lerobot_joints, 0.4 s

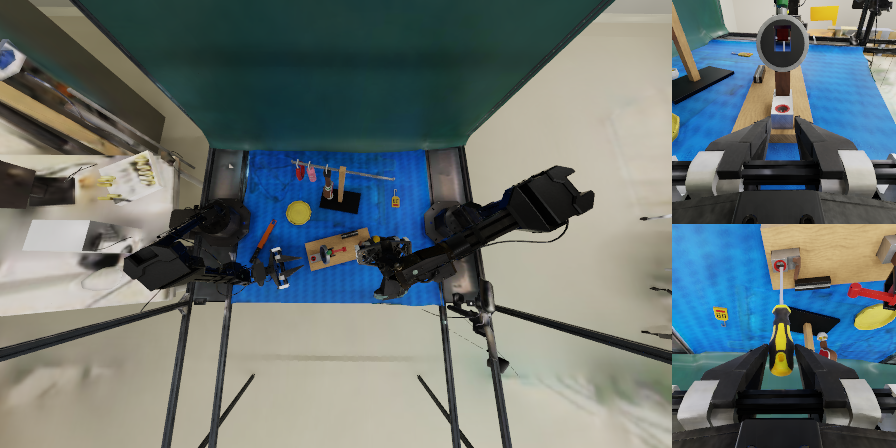R joints 30 5 8 -25 87 -68, -89 -119 205, 44 8 -89, -18 98 1, 28. L joints -61 32 50 -78 -82 7, -160 143 60, 27 -96 -10, -96 -28 0, 20. Camera -158 7 802, 20 0 -98, 1 -100 0
{"right_j1.pos": 29.6, "right_j2.pos": 4.8, "right_j3.pos": 8.0, "right_j4.pos": -25.2, "right_j5.pos": 86.6, "right_j6.pos": -67.5, "right_grip.pos": 44, "left_j1.pos": -60.7, "left_j2.pos": 31.8, "left_j3.pos": 50.3, "left_j4.pos": -77.6, "left_j5.pos": -82.1, "left_j6.pos": 7.4, "left_grip.pos": 32}

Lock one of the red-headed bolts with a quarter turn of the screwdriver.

{"right_j1.pos": 29.6, "right_j2.pos": 4.9, "right_j3.pos": 8.8, "right_j4.pos": -25.2, "right_j5.pos": 86.2, "right_j6.pos": -67.2, "right_grip.pos": 23, "left_j1.pos": -60.7, "left_j2.pos": 31.8, "left_j3.pos": 50.3, "left_j4.pos": -77.6, "left_j5.pos": -82.1, "left_j6.pos": 7.4, "left_grip.pos": 31}
